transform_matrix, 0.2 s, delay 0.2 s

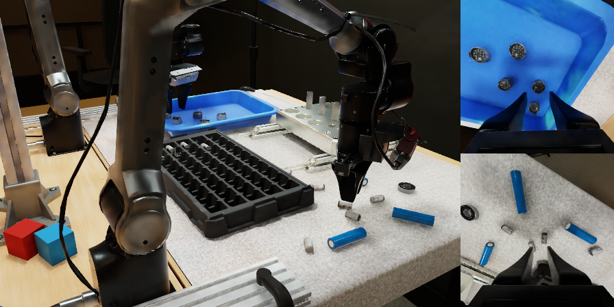R 367 -281 46, 2 -1 -100, -86 -50 -2, 25. L 287 305 48, 2 0 -100, -95 -33 -2, 40. Camera -100 -707 375, 44 80 -40, 87 -48 0
right matrix: 0.502 -0.865 0.022 0.367 -0.865 -0.502 -0.008 -0.281 0.018 -0.015 -1.000 0.046; gripper: 0.025
left matrix: 0.325 -0.946 0.017 0.287 -0.946 -0.325 0.004 0.305 0.002 -0.018 -1.000 0.048; gripper: 0.040

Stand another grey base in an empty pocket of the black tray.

right matrix: 0.490 -0.872 0.011 0.365 -0.872 -0.490 -0.004 -0.284 0.009 -0.008 -1.000 0.042; gripper: 0.026
left matrix: 0.329 -0.944 0.014 0.287 -0.944 -0.328 0.006 0.306 -0.001 -0.015 -1.000 0.044; gripper: 0.041
